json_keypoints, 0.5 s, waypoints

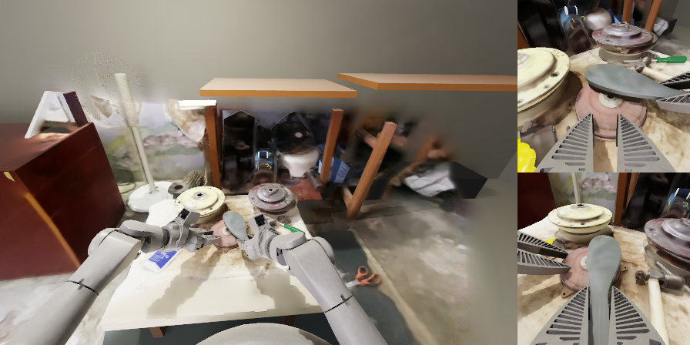R 596 67 50, 67 41 -62, 53 -85 1, 34. L 624 188 39, 63 -46 -63, -59 -80 -1, 39. Base. Camera 37 26 665, 87 -1 -50, 0 -100 1
{"right": {"points": [515.2, 18.7, 124.1, 581.5, 90.4, 49.3, 610.0, 44.3, 50.0]}, "left": {"points": [548.6, 243.3, 114.2, 606.4, 164.9, 38.4, 641.1, 212.0, 38.7]}, "base": [0.0, 0.0, 0.000]}

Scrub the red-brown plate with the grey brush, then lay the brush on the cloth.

{"right": {"points": [500.7, 38.2, 124.9, 574.9, 95.7, 49.4, 585.5, 78.7, 49.5]}, "left": {"points": [546.8, 244.2, 111.0, 604.3, 165.9, 34.5, 639.0, 213.4, 34.7]}, "base": [-0.3, 0.0, 0.001]}
